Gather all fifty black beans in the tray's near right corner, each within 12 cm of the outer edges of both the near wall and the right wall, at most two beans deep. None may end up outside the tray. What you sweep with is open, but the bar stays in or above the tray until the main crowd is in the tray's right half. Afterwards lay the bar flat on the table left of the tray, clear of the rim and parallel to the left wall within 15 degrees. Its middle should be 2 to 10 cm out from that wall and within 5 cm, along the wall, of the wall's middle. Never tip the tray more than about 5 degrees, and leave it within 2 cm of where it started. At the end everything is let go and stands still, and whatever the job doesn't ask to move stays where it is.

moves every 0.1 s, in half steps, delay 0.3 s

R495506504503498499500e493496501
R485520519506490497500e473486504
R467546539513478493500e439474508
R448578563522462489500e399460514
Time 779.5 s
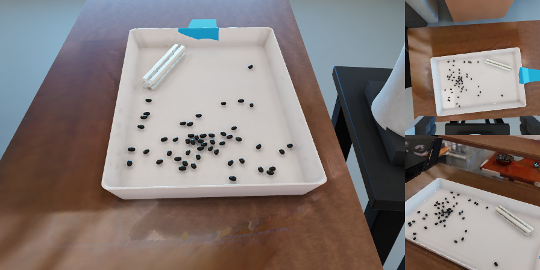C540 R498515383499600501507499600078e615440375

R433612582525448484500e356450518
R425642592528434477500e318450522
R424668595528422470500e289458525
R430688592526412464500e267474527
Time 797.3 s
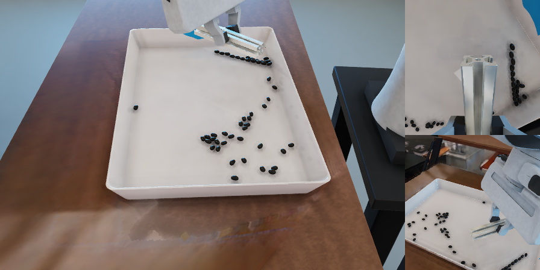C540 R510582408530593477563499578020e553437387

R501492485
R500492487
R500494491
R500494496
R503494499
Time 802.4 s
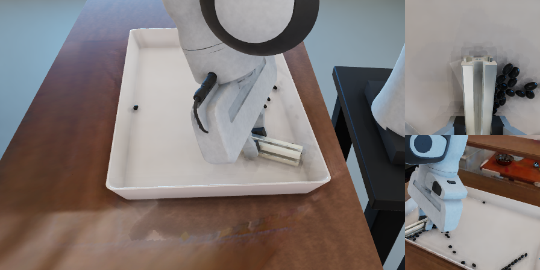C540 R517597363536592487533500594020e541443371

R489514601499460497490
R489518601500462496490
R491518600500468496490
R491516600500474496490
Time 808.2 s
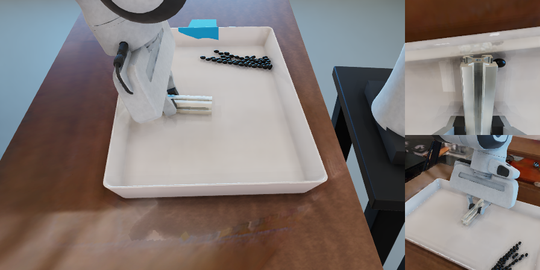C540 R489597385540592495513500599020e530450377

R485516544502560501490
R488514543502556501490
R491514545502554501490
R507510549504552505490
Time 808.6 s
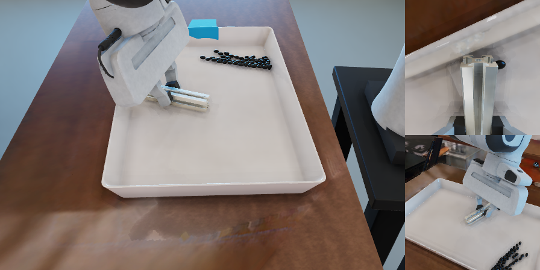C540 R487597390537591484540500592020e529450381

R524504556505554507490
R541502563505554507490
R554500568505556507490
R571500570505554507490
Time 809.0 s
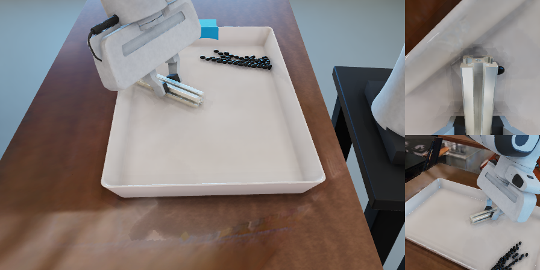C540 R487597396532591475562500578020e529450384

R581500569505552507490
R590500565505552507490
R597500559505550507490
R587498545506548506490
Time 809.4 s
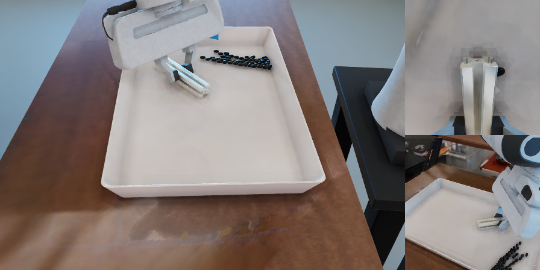C540 R494597405524592468580500560020e532449389

R574498531507548504490
R547470505505530503490
R500500500500500500490
R500500500500500500490
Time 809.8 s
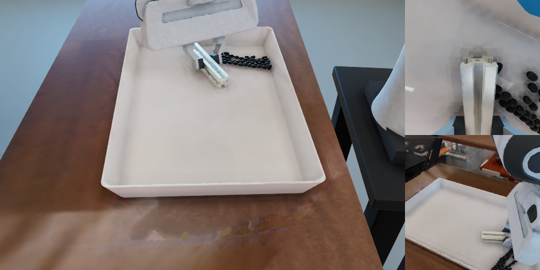C540 R503597412517592464591500542020e535447393

R492502502
R495502502
hold
hold
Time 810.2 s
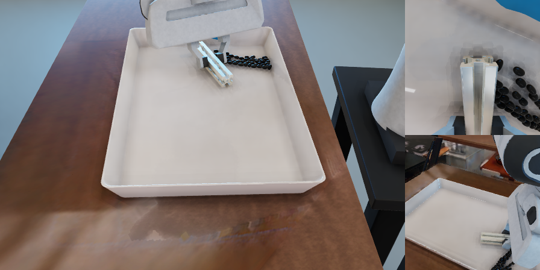C540 R503597412516591463592500540020e536447393

hold
hold
R519498510504512505490
R541496517507526508490
R534470509506526506490
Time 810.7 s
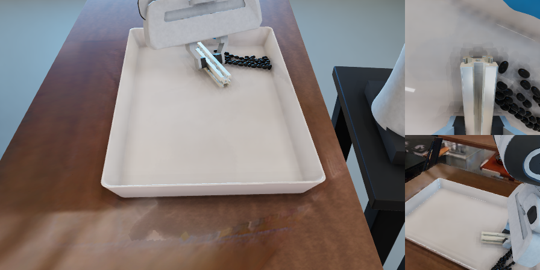C540 R503597412517591463591500540020e536447393

R522442496504518502490
R514424466504496502490
R506414438503476504490
R507416420501464503490
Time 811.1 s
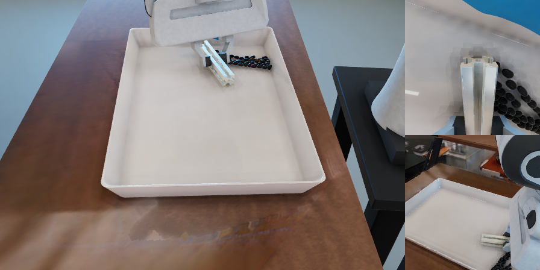C540 R506596414514592463594500533020e539446393

R510424414501460503490
R510446439502476501490
R508468464502490501490
R510482482
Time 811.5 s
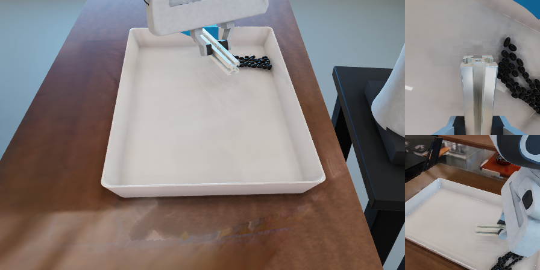C540 R505586406519592466587500549020e546441389

R511490492
R510492494
R510492494
R510492494
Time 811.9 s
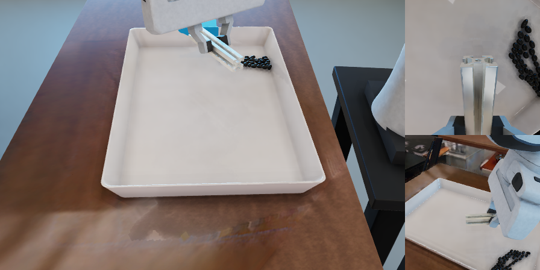C540 R505583402521592468584500555020e551438386

R509492496
R506490497
R504492497
R501494498
hold
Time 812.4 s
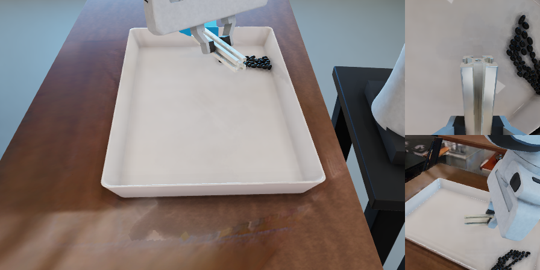C540 R506583401521592468584499553020e552438386

hold
R499504502
R499504502
R499504502
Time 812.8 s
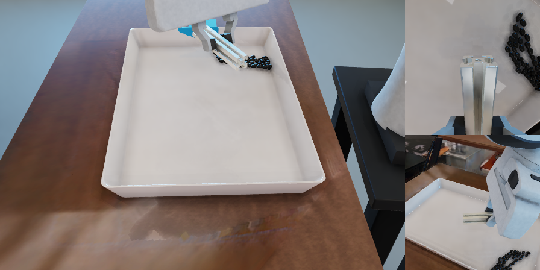C540 R506582401520592468585500553020e554437386

R499504502
R499504502
R499504502
R499504502
R498502474501488503490
R498502444504478505490
R498502419504466505490
R498502408503460506490
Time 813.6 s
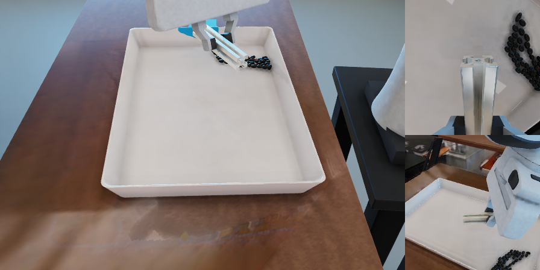C540 R506582401520592468585500553020e554437385

R496502402502460505490
R496502402503460504490
R496502407503462504490
R491508411503464504490
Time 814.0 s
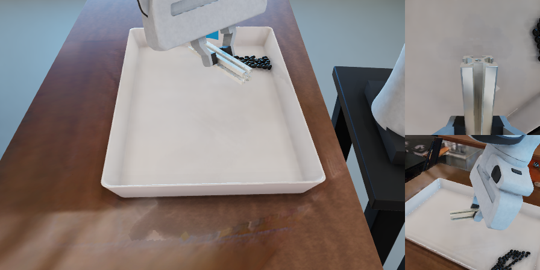C540 R506583388526592472574500567020e553437382

R486514413502466501490
R486512413502466501490
R486512413502466501490
R487508411500468500490
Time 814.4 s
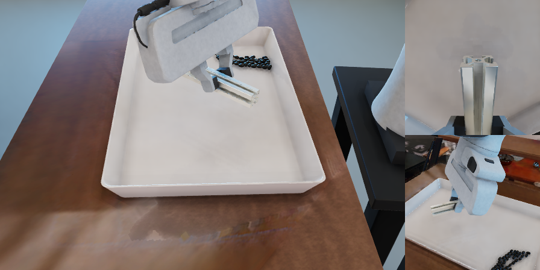C540 R505583374531592477560500580020e552437378

R488506409499468497490
R490506406499466497490
R489506403499464497490
R491508399499464497490
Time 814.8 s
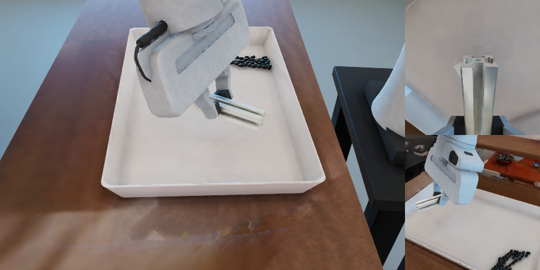C540 R505584361535592483545500589020e550438373

R489508399500464496490
R489508399500464496490
R487510398500464496490
R488512400500464496490
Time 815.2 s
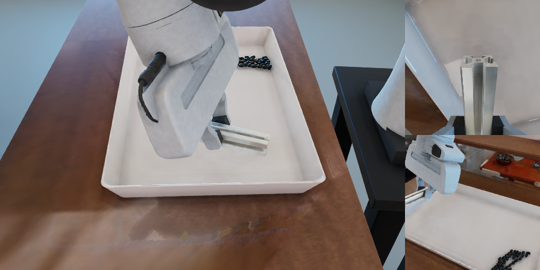C540 R504584347537592489527500596020e548439369

R489514403500466496490
R488530416501472498490
R486546429500476500490
R487564452500486500490
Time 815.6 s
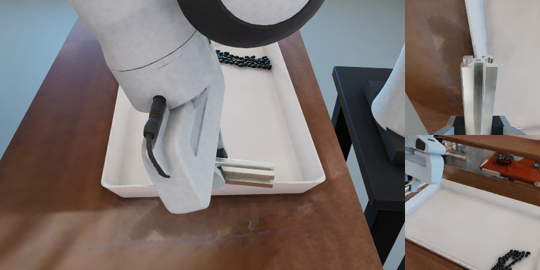C540 R504585332539592497508500600020e545441364

R488578468499492502490
R487574486
R486566497501500503490
R485550499
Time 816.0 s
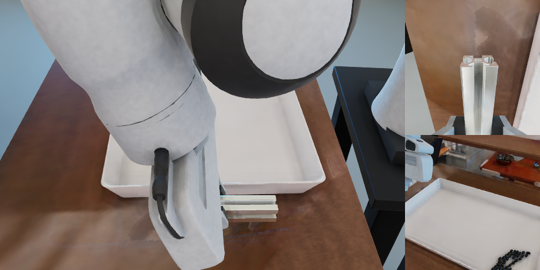C540 R503590324539592501498500600020e539445360

R484538500
R485526499
R487520500
R488520501
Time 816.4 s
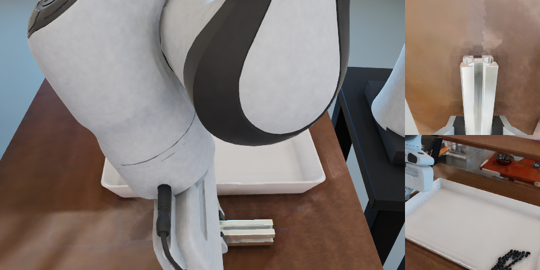C540 R503598324539592501497500600020e534450358

R488518501
R490518501500500504520
R490518501501500503520
R498492504501500503520
R509464505
R511418501499502502500
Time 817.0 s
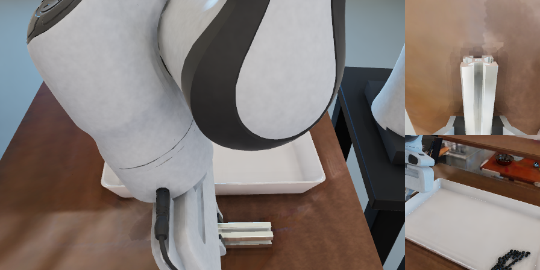C540 R503598324539592501497500600038e533450358

R513378500
R513360500498502499540
R514358499498502499540
R516392500499502497526
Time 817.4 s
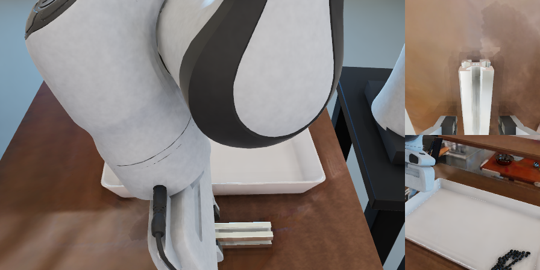C540 R502592324538592501497500600046e538447359

R519430503
R520462504
R523482503
R521488502
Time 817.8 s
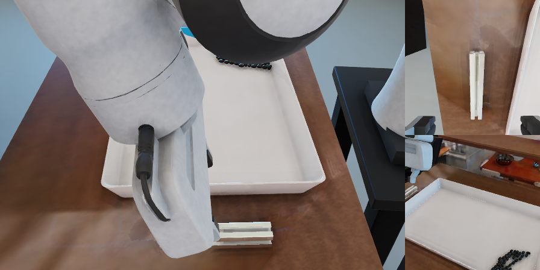C540 R500578324537593502496500600079e546441362

R520486502
R518486501
R516486500
R512486499
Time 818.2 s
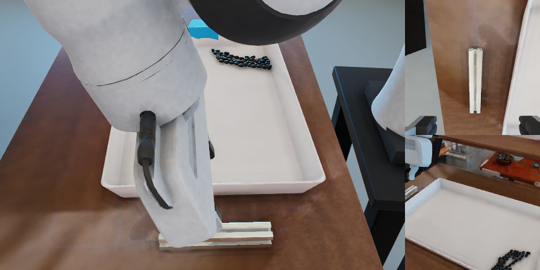C540 R501578324538593502496500600077e549440362

R506490501
R502494501
hold
hold
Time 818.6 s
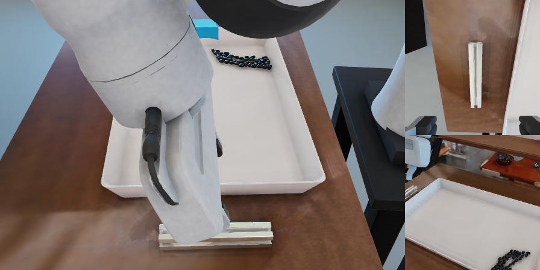C540 R503576324539592501498500600077e550439363

hold
hold
hold
hold
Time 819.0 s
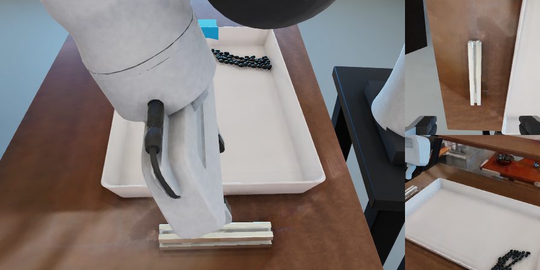C540 R503576324539592501498500600077e551439363

hold
hold
hold
hold
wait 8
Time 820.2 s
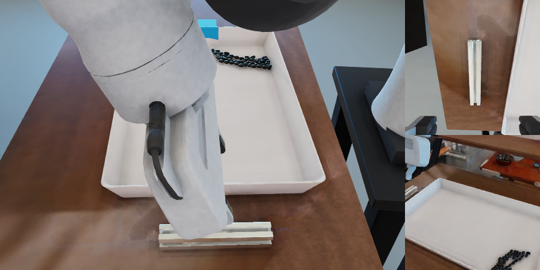C540 R503576324539592501498500600077e550439363

hold
hold
hold
hold
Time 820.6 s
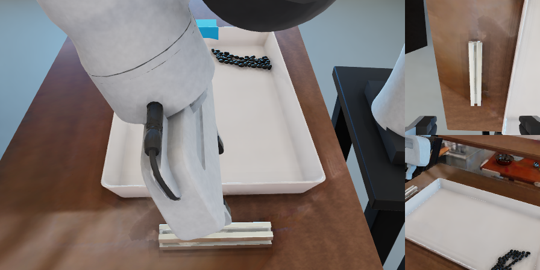C540 R503576324539592501498500600077e550439363

done
